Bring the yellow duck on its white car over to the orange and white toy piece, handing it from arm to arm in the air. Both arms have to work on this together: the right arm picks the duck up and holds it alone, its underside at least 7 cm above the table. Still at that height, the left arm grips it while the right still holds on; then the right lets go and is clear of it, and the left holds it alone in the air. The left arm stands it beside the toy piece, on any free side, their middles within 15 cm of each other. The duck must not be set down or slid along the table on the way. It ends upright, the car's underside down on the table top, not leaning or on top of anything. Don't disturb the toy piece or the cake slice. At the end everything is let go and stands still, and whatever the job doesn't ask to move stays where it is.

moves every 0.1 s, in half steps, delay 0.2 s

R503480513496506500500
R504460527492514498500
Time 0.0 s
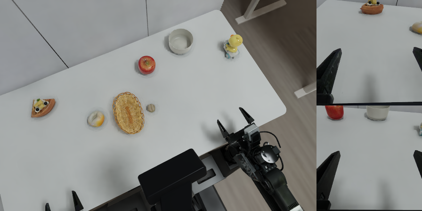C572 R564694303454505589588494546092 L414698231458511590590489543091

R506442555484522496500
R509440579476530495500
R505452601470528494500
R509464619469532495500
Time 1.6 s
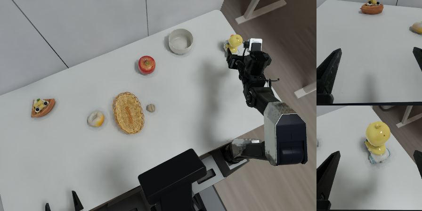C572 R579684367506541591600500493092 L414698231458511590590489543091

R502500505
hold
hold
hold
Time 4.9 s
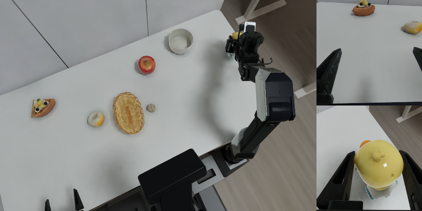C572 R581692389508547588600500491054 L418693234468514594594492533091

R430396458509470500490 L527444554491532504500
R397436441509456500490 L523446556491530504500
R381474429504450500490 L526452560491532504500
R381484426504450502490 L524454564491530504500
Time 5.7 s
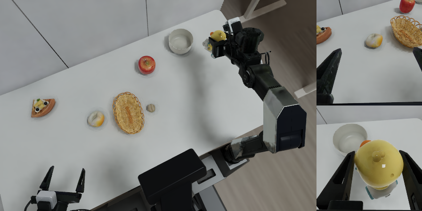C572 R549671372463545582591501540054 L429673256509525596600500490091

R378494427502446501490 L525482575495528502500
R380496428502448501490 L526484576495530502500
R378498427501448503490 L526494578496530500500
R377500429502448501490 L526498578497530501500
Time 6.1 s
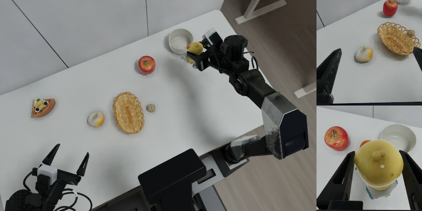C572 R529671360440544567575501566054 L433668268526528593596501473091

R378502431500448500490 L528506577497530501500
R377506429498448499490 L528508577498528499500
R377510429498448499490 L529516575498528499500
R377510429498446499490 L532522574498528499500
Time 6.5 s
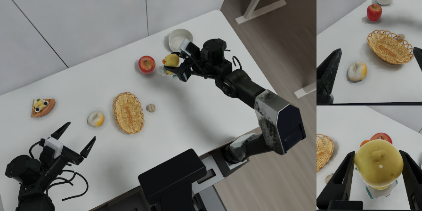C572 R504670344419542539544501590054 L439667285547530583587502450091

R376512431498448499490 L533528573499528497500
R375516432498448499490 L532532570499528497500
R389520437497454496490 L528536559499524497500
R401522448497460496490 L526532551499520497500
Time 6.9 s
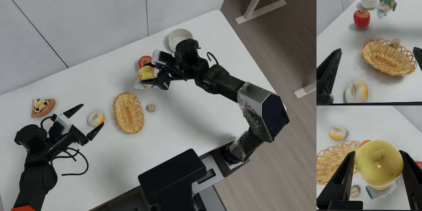C572 R482669330409542509509500600054 L445671299563529572575501434091

R425520462497470496490 L520524535501514498500
R446518475499480497490 L514516525501510498500
R471514487498490499490 L508508511500506500500
R488508494 L504502504
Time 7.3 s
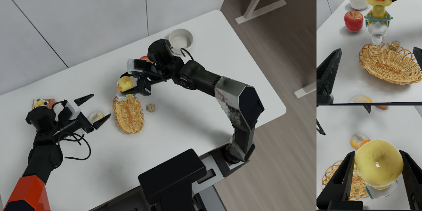C572 R466671321411543486485501599054 L450677307572528564566499425091

R496502498
R496496498
R496496498
R499496497
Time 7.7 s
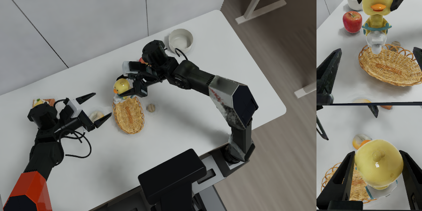C572 R463672320411543483482502598054 L450678308573528562565500424091

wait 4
L512510511496500504500
L525520522493500510500
L544532533488502514500
L552540540485502517500
L554538539485502517500
L549534536486502515500
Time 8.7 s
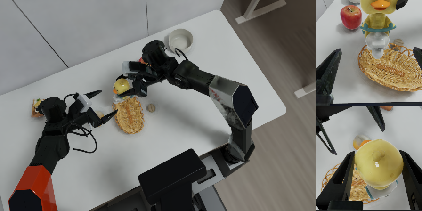C572 R463672320411543483482501598054 L456682313570537561565500424091

L536522527490502511500
L524514519495500506500
L511508510
L505502503
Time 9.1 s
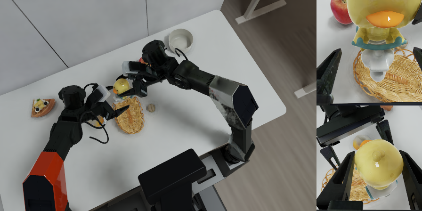C572 R463672320411543483482501598054 L464688319566549556565500424091

hold
hold
L499502502498500499460
L499502502498500499460
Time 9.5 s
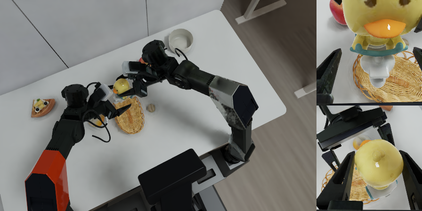C572 R463672320411543483482501598054 L465688320566550556564501424091

L497502501500500500460
L498500499500500500460
L500500500500500500460
L500500500500500500460
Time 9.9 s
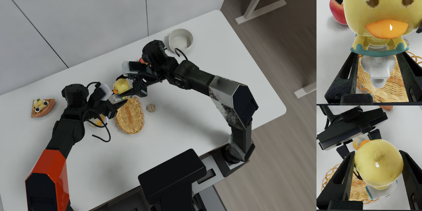C572 R463672320411543483482501598054 L465688320566550556565500424044

L500500500500500500460
L498500499500500500460
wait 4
R499500502500500500525
R500502500500500500525
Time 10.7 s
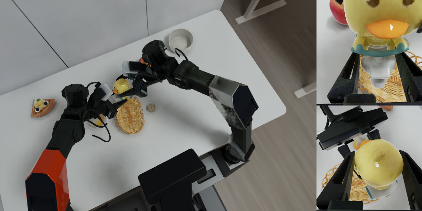C572 R463672320411543483482501598054 L465689320566550556565500424042

R500502500501500498520
hold
hold
hold
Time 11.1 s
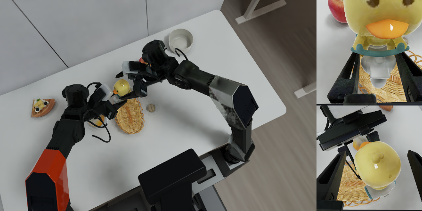C572 R463671320411543483482501598077 L465689320566551555565499424042

hold
R516494504
R535484506
R560468515
R580456520
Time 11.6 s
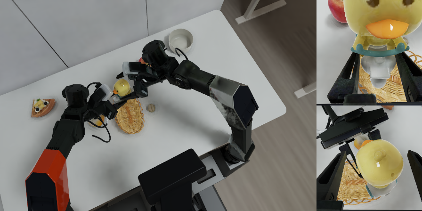C572 R464672319412544482481501598077 L465689320566551555565499424042

R588448525 L489498477500496500490
R591446524 L477496452500490500490
R572454521503504504500 L459492417500486500490
R556464517501504503500 L447490397500482500490
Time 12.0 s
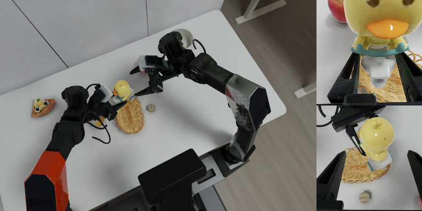C572 R478666322412544481480502598077 L465689317565550557566500424042

R532480512 L439492382500478500490
R513490509 L439492377500478500490
R504496504 L442516379498480499490
R503498504 L443538386500480500490
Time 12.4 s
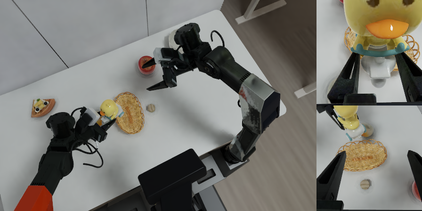C572 R487660324412543482481502598077 L454687297558550565575500433042

R503500504 L464574426497486501490
R503500504 L485592463498494499490
L496584485
L498568490494500499490
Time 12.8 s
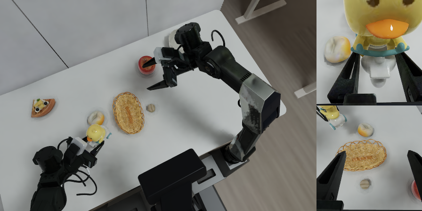C572 R487660324411543482481502598077 L445695281549549572582502443042

L500532496
L502514496
hold
hold
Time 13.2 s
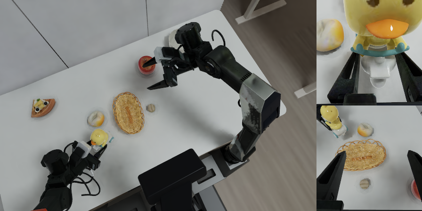C572 R487660324411543483482502598077 L445705279549550571582500443042

L501518498
L501534498
L500550496
L500552496
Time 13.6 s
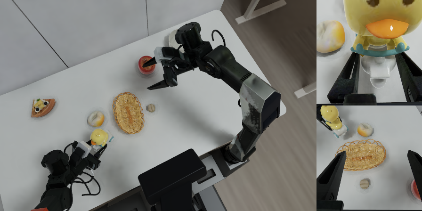C572 R487660324411543483482502598077 L445705280549549572582501443042

L500546496
L501538494
L502530496
L502524496
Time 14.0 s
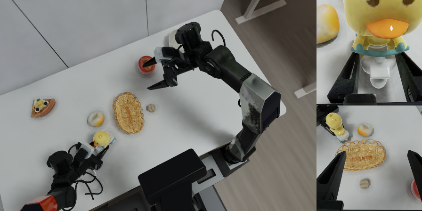C572 R487660324411543483482502598077 L445715279549550571582501443042

L502516496
L500512496
L501510494
L501510494
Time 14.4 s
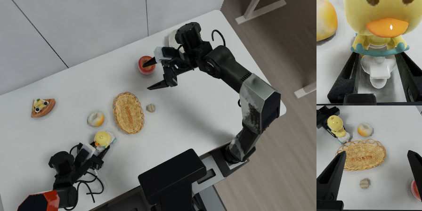C572 R487660324411543483482502598077 L445717280550548572582502442042

L501510494
L501510494
L501510494
L501510494
L501510494
L500504496496500500528
L500500496496500500528
L490488484498500499523
L480464483506500501505
L464442469508498502500
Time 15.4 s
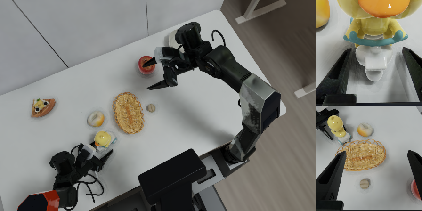C572 R487660324411543483482502598077 L445719277551552568581497442066

L457426460510498503500
L457408465513496502500
L461400471511496501500
L467414481512496504500
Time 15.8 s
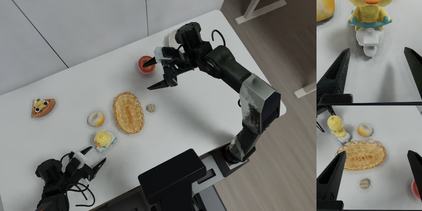C572 R487660324411543483482502598077 L440711268552553567581496441069

L473430491511496505500
L485458499507498504500
L490476506507498504500
L495486506507500504500
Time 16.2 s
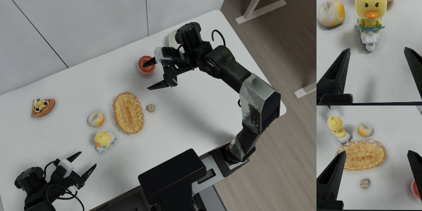C572 R487660324411543483482502598077 L435699263551552569581497442069

L496488504507500504500
L497488505505500503500
L497488505505500503500
L497490505
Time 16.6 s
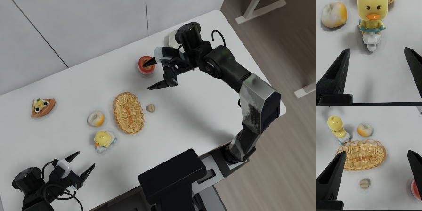C572 R487660324411543483482502598077 L435698263551552569582497442069

L498494504
hold
hold
hold
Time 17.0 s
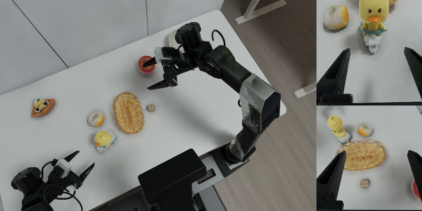C572 R487660324411543483482502598077 L434697264550551570582499442069

hold
hold
hold
hold
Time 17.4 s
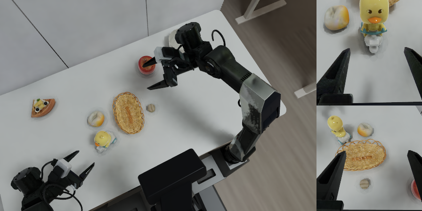C572 R487660324411543483482502598077 L434697264550551570582499442069

hold
hold
hold
hold
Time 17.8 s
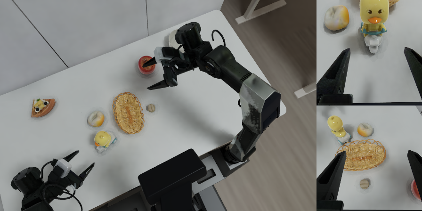C572 R487660324411543483482502598077 L434697264550551570582499442069

hold
hold
hold
hold
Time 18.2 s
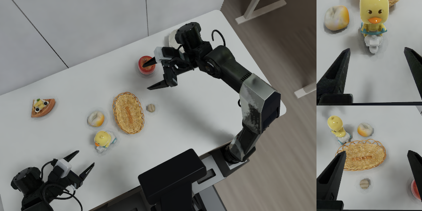C572 R487660324411543483482502598077 L434697264550551570582499442069

done
